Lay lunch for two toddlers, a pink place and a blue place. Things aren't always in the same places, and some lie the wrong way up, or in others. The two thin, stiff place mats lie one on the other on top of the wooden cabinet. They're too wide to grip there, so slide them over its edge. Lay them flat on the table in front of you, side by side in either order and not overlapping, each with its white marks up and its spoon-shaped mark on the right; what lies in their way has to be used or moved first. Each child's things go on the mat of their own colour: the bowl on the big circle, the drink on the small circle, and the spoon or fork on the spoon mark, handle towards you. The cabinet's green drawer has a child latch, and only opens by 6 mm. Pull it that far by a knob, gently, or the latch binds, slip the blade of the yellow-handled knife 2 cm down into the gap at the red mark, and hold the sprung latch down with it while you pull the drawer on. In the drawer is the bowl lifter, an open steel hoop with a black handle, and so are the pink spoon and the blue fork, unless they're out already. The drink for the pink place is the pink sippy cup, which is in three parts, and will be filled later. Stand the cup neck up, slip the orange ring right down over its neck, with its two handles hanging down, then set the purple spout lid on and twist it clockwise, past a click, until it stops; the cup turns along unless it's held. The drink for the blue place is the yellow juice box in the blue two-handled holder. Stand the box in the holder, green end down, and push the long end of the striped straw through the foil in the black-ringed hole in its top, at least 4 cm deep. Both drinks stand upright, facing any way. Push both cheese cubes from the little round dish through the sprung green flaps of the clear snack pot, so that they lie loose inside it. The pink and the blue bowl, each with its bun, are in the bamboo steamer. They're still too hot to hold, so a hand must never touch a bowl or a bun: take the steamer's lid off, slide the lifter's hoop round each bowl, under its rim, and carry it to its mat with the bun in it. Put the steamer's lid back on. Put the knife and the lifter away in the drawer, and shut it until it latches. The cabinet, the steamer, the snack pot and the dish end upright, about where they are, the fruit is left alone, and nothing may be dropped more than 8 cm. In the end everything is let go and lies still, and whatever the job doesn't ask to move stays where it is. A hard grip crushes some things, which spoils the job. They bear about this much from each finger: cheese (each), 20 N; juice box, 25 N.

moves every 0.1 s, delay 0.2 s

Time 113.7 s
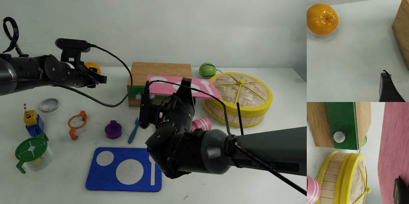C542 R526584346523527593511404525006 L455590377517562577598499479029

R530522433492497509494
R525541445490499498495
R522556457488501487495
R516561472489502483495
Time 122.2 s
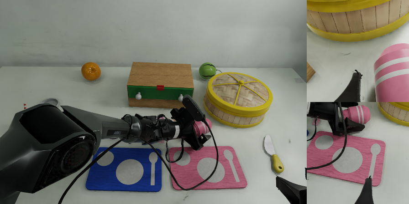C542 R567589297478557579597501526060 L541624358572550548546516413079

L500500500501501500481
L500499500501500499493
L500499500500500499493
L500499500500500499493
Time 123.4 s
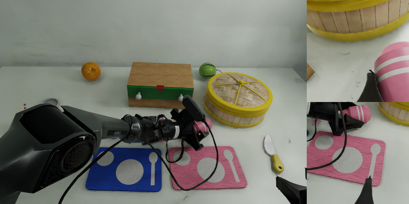C542 R567589297478557579597501526060 L540622357572551548545518413054

L490488487522508529490
L487498487522509532490
L486499488522511534490
L485498489521512534490
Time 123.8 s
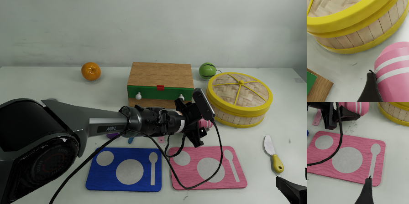C542 R567589297478557579597501526060 L538615354562558552529545416054

L485496489519513534490
L485496488518514535490
L485496487515515535490
L485495488513515533490
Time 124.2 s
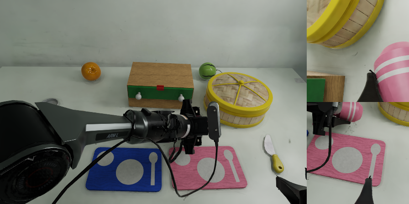C542 R567589297478557579597501526060 L534615349547567557494567426054

L486493489512516533490
L487491489511516533490
L488490489510518533490
L487490488508518533490
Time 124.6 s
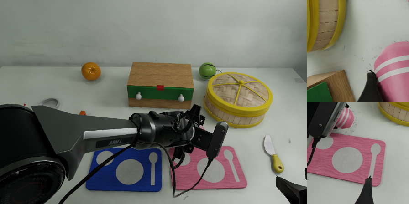C542 R567589297478557579597501526060 L530616345531575558454565440054

L486491488506519533490
L486491488504520533490
L486491488501521533490
L486493487500521533490
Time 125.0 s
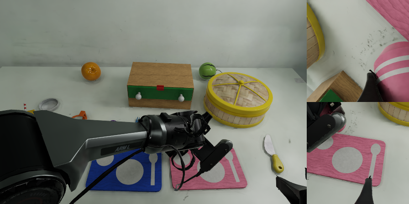C542 R567589297478557579597501526060 L527614340517581557422546458054

L485497486497521533490
L485500486496521532490
L487509489496516525490
L490516492496512518490
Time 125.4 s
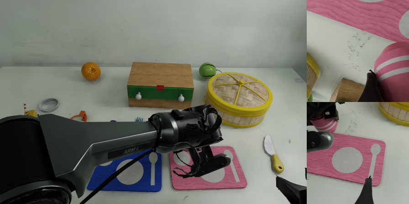C542 R567589297478557579597501526060 L524613336503585552404516479054

L493519496498505510490
L495518498499502506490
L496513499500500503490
L496510500
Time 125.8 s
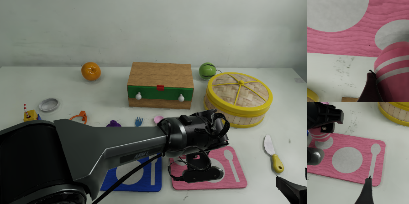C542 R567589297478557579597501526060 L522618334496587549401502488054

L496509500
L496508501501501503490
L495506501501501503490
L495503501501500503490
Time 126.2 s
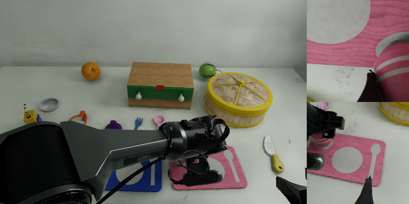C542 R567589297478557579597501526060 L522621334496587548401502488054

L495502501501500503490
L495502501501500503490
L495502501501500503490
L495502500501500503490
L495502500500500503490
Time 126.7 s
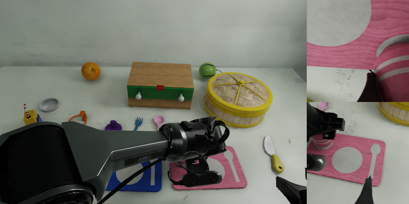C542 R567589297478557579597501526060 L522621334497587549401502489054

L496502500
L497502500
L498502500
L498501500
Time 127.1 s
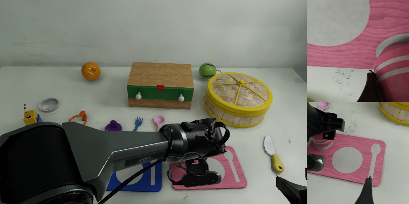C542 R567589297478557579597501526060 L522621334496587549401501489054

L498501500
L498501500
L498501500
L498501500
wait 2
L499501500500500500522
L499501500500500500522
L500501500500500500518
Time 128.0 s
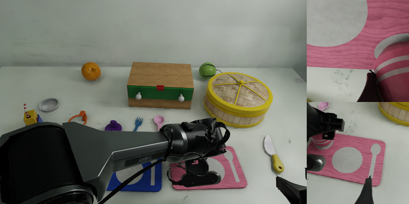C542 R567589297478557579597501526060 L522622334495587549401501489057

L501498500
L502497500
L502497501
L501498501
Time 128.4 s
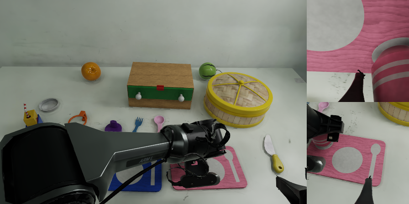C542 R567589297478557579597501526060 L521623334494587549401500489075

L502481491
L503465482
L503461479
L504466479
L502477485499499499465
L501483491499498498465
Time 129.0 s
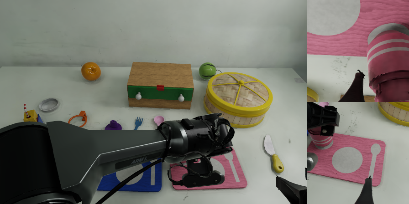C542 R567589297478557579597501526060 L521612329494586550401500489075

L495479498499492494479
L488474503499486490500
L478476509499476484500
L468482513499469481500
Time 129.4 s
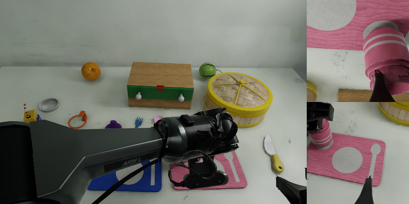C542 R567589297478557579597501526060 L520607327495587549401503484040

L463491515499466479500
L463496515499465478500
L466498516499466477500
L467498516499465476500
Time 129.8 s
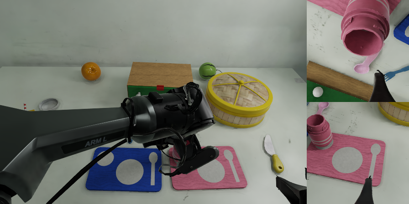C542 R567589297478557579597501526060 L509602332493588548413518455040

L467498516499465476500
L468498516500465476500
L468498516500466477500
L468498517500466477500
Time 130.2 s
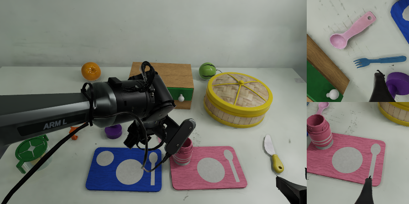C542 R567589297478557579597501526060 L494602338496589546447537423040

L467498517500465476500
L467498517500465476500
L467497517500465476500
L468497517500465476500
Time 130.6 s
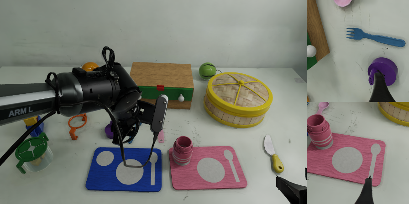C542 R567589297478557579597501526060 L482602343498589545490544411040

L468497517501465476500
L468497518501465477500
L467497518501465477500
L467496519501465476500
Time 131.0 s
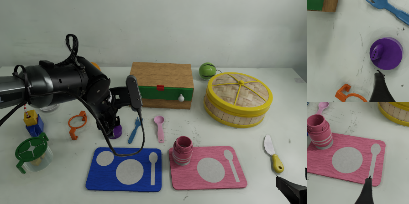C542 R567589297478557579597501526060 L469603348500589545534542416040

L467496519501465476500
L467496519501465477500
L467497519501465477500
L467499520502465477500
